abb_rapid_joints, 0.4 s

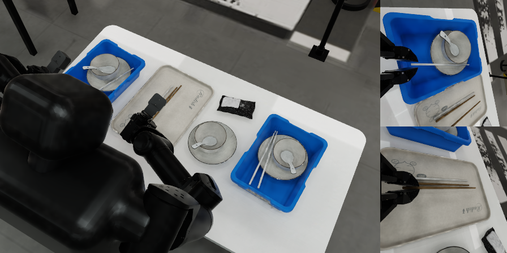R joints -33 -7 70 -80 -89 7 -57, 439 116 48, 54 23 -81, -7 -95 -32, 6. L joints 21 64 4 -111 55 43 -4, 403 398 93, 54 -20 -82, -34 -94 0, 13. Camera -151 -386 1285, 45 25 -86, 49 -87 0
T_ROB_R: MoveAbsJ [-32.8,-7.1,70.4,-80.1,-88.5,6.5,-57.1], vmax, fine, tool0;
T_ROB_R: g_MoveTo 5.5;
T_ROB_L: MoveAbsJ [21.4,63.7,4.2,-110.8,54.7,43.0,-3.6], vmax, fine, tool0;
T_ROB_L: g_MoveTo 12.8;

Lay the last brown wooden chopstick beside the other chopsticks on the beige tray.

T_ROB_R: MoveAbsJ [-32.4,-7.0,70.6,-79.1,-88.1,5.8,-55.5], vmax, fine, tool0;
T_ROB_R: g_MoveTo 0.0;
T_ROB_L: MoveAbsJ [15.5,62.1,-1.2,-108.0,52.8,43.3,-4.1], vmax, fine, tool0;
T_ROB_L: g_MoveTo 13.9;
